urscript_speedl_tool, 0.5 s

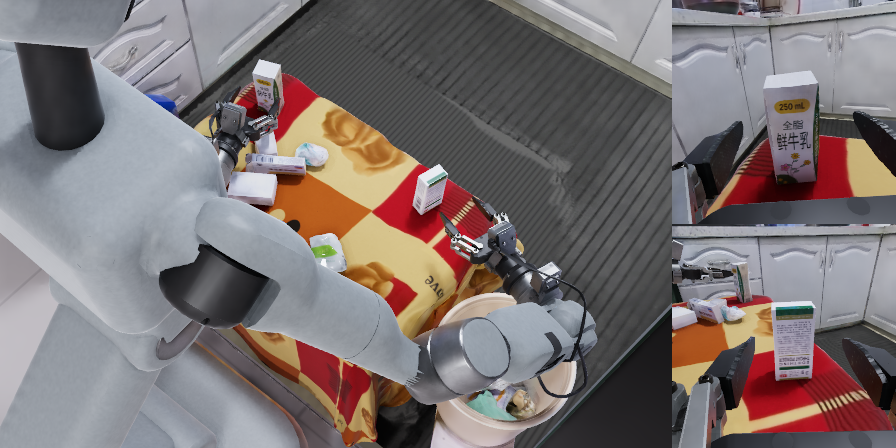R 229 1184 735, -49 12 86, 87 1 50, 72. L -156 1186 1011, 34 11 93, 94 0 -35, 83. Camera 1810, 0 86 51, 100 0 0

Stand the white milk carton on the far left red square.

speedl(in_tool([0.000, 0.000, 0.000, 0.00, 0.00, 0.00]), a=5) # right
rq_move(72) # right
speedl(in_tool([0.016, 0.002, -0.035, -0.01, 0.01, 0.01]), a=5) # left
rq_move(41) # left
